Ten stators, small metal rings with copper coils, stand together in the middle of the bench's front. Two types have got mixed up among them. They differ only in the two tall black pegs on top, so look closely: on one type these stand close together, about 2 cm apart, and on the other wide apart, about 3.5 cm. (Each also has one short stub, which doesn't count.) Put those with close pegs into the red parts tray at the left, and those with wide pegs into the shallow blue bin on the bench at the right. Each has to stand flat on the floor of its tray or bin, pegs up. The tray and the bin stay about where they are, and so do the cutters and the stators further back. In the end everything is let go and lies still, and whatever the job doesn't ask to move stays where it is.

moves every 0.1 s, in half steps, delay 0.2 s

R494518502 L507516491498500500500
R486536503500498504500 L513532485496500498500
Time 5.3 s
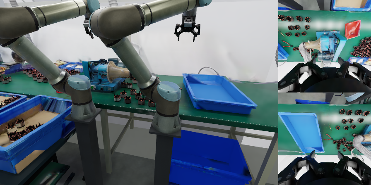C523 R575525522511589545403499525087 L425526560512588545403501524088

R469578508499496508500 L529576466490500497500
R457608513499494510500 L540604453488498495500
R445638516499494510493 L554630442484498495500
R443644517499494512493 L556634443484498495500
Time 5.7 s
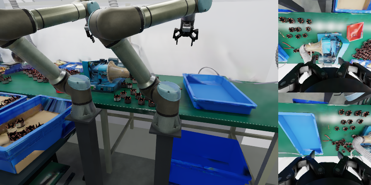C523 R571535523507589544403496524087 L429535556513590541403503524088

R441646517499494514490 L558642447484498495500
R441646517499494514500 L556644451484498495500
R441648517499494512493 L557644457489500493493
R441648517499492512500 L557644463495500490493
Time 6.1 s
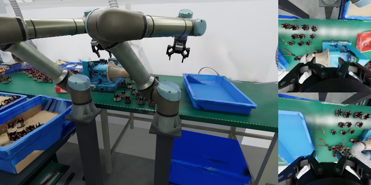C523 R561562526498590544403488520079 L439561545515594532403508522088

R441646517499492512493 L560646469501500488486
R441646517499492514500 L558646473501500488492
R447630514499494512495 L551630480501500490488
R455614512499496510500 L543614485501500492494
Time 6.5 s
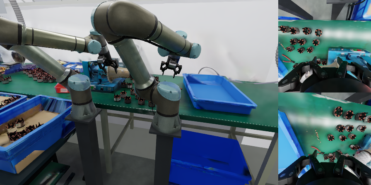C523 R550589529489590543403481515072 L450588539521593529404515522077

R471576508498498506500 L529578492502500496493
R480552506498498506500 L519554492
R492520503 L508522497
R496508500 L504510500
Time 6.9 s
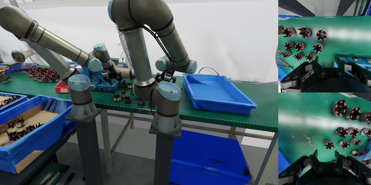C523 R543608531483589542404475513068 L457607536525592530404519522067

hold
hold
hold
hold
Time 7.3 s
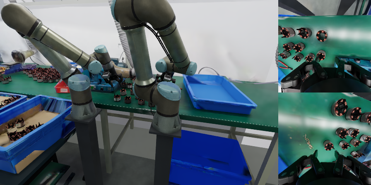C523 R542610531481589541404474513068 L458609536525592530404519522067

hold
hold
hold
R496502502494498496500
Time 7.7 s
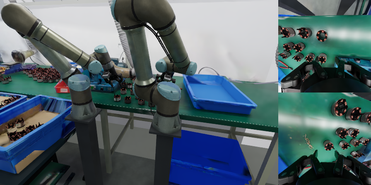C523 R542610531481589541404474513068 L458609536525592530404519522067

R492504505485498493500
R483508507467494483500
R475510508454492478500
R473510510450490476500
R475510508454492478500
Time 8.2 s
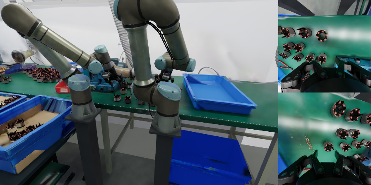C523 R540610532487595529402482513068 L458609536525592530404519522067

R482506505467494485500
R488504503479496490500
R496504500492500497500
hold
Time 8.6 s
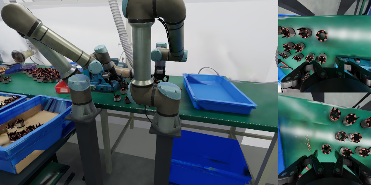C523 R536611534498600503401498511068 L458609536525592530404519522067

hold
hold
hold
R500514500
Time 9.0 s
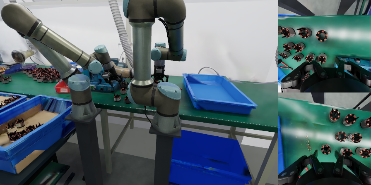C523 R536612534500600500401499511068 L458609536525592530404519522067

R500526500
R500550500
R500564500
R500558500
R500540498
